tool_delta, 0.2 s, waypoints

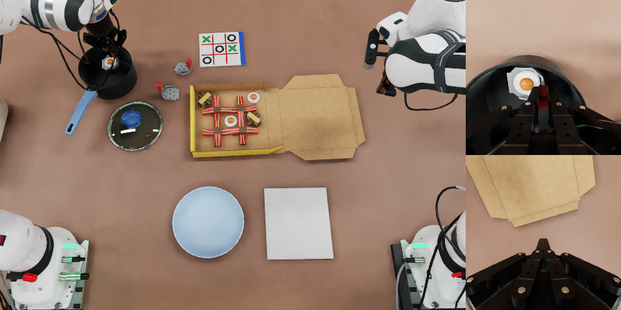R 391 855 521, 1 100 2, 24 -2 97, 0. L -391 943 719, 0 100 0, 100 0 9, 13. Camera 1032, -1 93 36, 100 1 0

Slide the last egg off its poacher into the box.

R500500500500500500499 L487506439500499500488
